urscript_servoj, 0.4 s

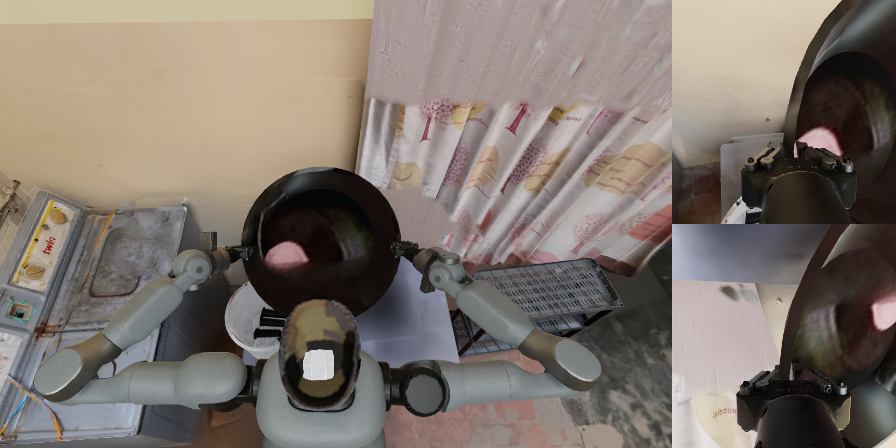R joints -134 -8 89 125 -66 20 -17, 512 -203 460, 70 46 -54, -35 89 31, 13. L joints -10 5 48 -126 -125 36 -24, 472 247 454, 64 -39 -67, -22 -92 32, 12. Camera -176 -17 1560, 56 0 -83, 2 -100 2
servoj([-2.3335, -0.1415, 1.5589, 2.1788, -1.1491, 0.3439, -0.2895]) # right
rq_move(223) # right
servoj([-0.1736, 0.0847, 0.8463, -2.2011, -2.1813, 0.6205, -0.4138]) # left
rq_move(225) # left

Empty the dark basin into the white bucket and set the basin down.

servoj([-2.3270, -0.1009, 1.5576, 2.1633, -1.1197, 0.4107, -0.2941]) # right
rq_move(255) # right
servoj([-0.1718, -0.0101, 0.8422, -2.1619, -2.2449, 0.6572, -0.4886]) # left
rq_move(255) # left
